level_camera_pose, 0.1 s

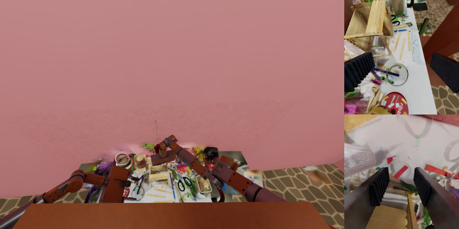R -60 851 411, -4 99 11, 95 1 30, 38. L -200 735 215, 71 71 3, 5 0 -100, 88. Base. Camera 871, 0 66 75, 100 -1 0
R485713353496599511595501530038 L450684304571571503505500400088 B500500500

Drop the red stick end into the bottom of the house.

R485714353497599510595500530039
